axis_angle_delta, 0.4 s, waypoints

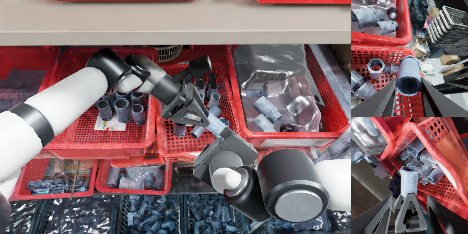R 395 -5 159, 86 -6 -52, -38 61 -70, 49. L 463 17 143, -30 -78 -55, -93 12 35, 33. Camera 139 92 600, 58 -2 -81, -2 -100 1

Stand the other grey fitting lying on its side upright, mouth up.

right position: 0.3 -0.1 0.5; rotation: 0.97 0.23 0.08 12.0; gripper: 5.0
left position: -3.4 5.1 0.4; rotation: 0.32 -0.90 -0.28 18.0; gripper: 0.0
